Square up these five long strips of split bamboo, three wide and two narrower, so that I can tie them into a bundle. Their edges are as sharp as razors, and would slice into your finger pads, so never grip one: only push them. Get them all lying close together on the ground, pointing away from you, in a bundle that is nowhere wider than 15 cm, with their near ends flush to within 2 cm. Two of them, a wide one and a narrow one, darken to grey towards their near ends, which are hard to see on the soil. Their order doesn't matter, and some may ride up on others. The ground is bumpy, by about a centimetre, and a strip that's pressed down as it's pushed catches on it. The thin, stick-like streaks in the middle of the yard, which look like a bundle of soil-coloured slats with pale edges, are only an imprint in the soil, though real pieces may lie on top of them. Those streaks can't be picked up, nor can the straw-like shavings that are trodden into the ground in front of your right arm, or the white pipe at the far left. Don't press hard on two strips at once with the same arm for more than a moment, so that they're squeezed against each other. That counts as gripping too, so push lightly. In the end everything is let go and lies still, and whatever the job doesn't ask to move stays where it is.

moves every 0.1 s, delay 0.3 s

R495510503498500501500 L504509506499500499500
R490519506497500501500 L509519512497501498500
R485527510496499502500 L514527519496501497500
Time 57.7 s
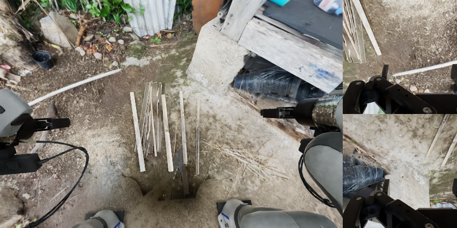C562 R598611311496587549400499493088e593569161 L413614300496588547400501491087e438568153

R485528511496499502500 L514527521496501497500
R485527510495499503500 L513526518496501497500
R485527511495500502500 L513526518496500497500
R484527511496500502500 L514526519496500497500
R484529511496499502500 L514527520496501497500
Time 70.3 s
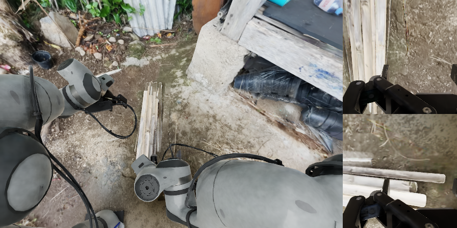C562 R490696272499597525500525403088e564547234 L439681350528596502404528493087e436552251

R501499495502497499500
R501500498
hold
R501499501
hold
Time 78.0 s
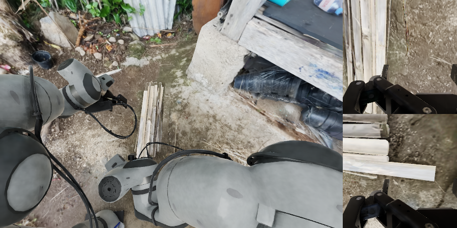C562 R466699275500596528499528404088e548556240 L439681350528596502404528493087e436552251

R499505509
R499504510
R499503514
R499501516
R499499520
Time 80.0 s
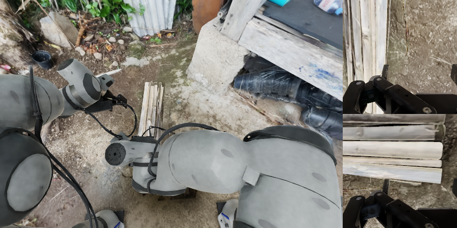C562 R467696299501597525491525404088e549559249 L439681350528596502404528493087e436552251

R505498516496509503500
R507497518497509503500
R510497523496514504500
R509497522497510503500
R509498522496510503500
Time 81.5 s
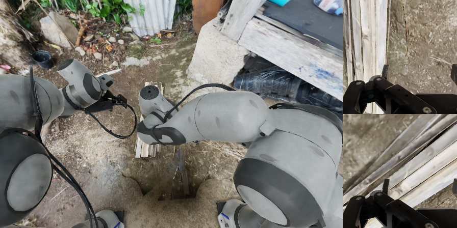C562 R483693336491599506427497432088e557562264 L439681350528596502404528493087e436552251

R504506530495517505500
R506506534494517505500
R507507535494516505500
R503504520497509503500
R502503516498508503500
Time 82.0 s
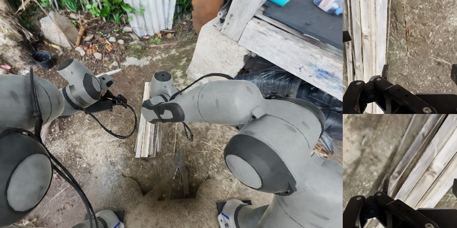C562 R488696354483599501410485460088e558569273 L439681350528596502404528493087e436552251

R502502516497511503500
R506504523497511503500
R504504515498505502500
R500501508498504502500
R500500508498505502500
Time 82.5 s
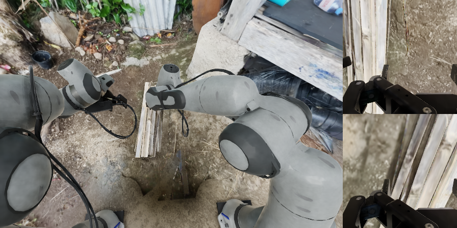C562 R491699366477597498405477480088e559574279 L439681350528596502404528493087e436552251

R504501512498505501500
R503503510499505501500
R500501507499504501500
R501501508499504501500
R503502509499504501500
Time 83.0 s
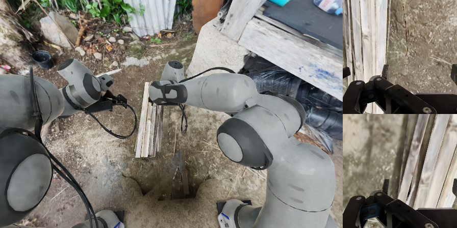C562 R492700370474597497404474488088e560578282 L439681350528596502404528493087e436552251

R503502509499503501500
R501501505
R500499502
hold
hold
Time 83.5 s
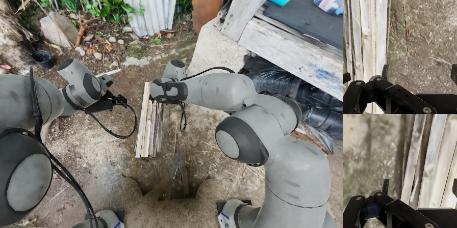C562 R492700373473596497404472493088e560580284 L439681350528596502404528493087e436552251

hold
R497508495
R492516489
R490519489
R491515493
R494509498
R494508500
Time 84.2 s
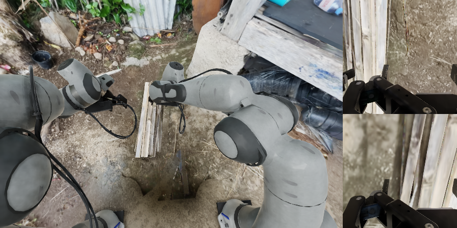C562 R490705370473596497404473493088e559581284 L439681350528596502404528493087e436552251

R490506501
R488503501
R487500500
R487500499
R486500500
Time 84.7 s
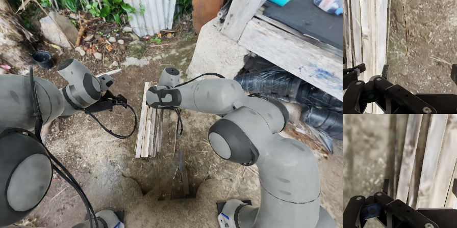C562 R485709369472596497404472494088e556584285 L439681350528596502404528493087e436552251

R484500501
R484500501
R484501500
R497493501
R510485502
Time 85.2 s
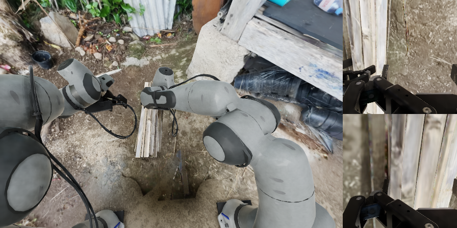C562 R477708368472596497404472494088e554586284 L439681350528596502404528493087e436552251

R523473501
R527468497
R534469490
R540473487
R545475485
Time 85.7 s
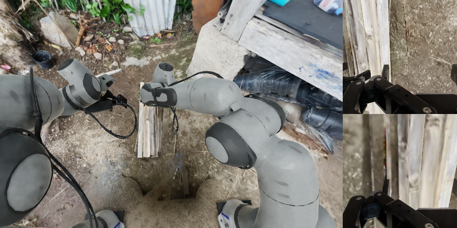C562 R482699369473596498404473494088e556580281 L439681350528596502404528493087e436552251

R543474486
R541474485
R541474485
R542474486
R543474486
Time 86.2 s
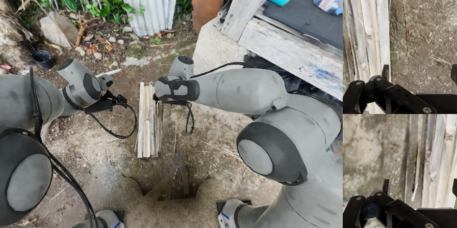C562 R504685362473596498404473494088e568564272 L439681350528596502404528493087e436552251

R525485491
R507496496
R495505500
R498503502
R501499501
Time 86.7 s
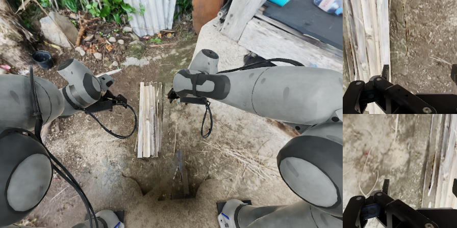C562 R519674357472596497404472493088e575554262 L439681350528596502404528493087e436552251

R501498499
hold
hold
hold
hold
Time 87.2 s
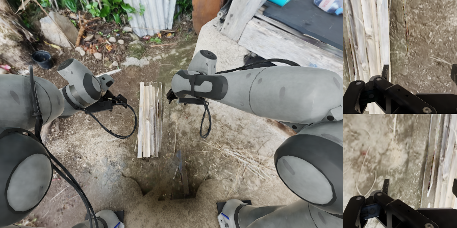C562 R518675357472596497404472494088e575555262 L439681350528596502404528493087e436552251

hold
hold
hold
hold
hold
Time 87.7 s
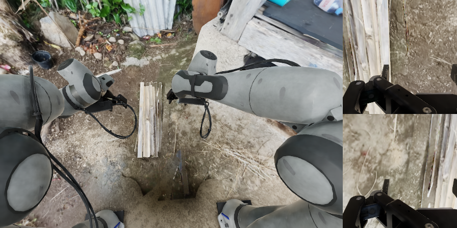C562 R518675357472596497404472494088e575555262 L439681350528596502404528493087e436552251

hold
hold
hold
hold
hold
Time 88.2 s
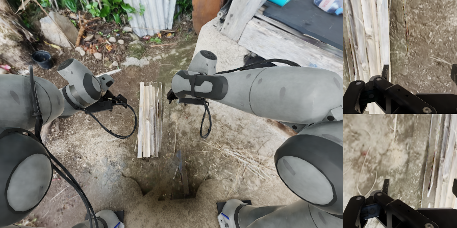C562 R518675357472596497404472494088e575555262 L439681350528596502404528493087e436552251

done
